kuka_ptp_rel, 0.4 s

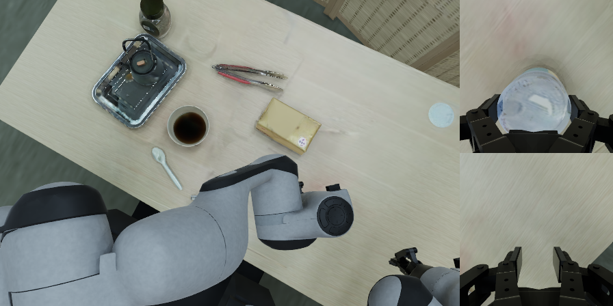R joints 3 -21 -37 -154 -18 135 -11, 330 -462 194, -1 0 -100, -80 -60 1, 35. L joints -47 27 -5 -119 4 145 -51, 361 -215 73, 0 1 -100, -76 -65 0, 71. Camera 312 -34 1001, 11 5 -99, 45 -89 0

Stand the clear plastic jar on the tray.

R: GRIP(34.7)
L: PTP_REL {A1 2.72, A2 -7.55, A3 0.55, A4 -6.41, A5 -1.59, A6 -1.01, A7 3.11}
L: GRIP(30.7)
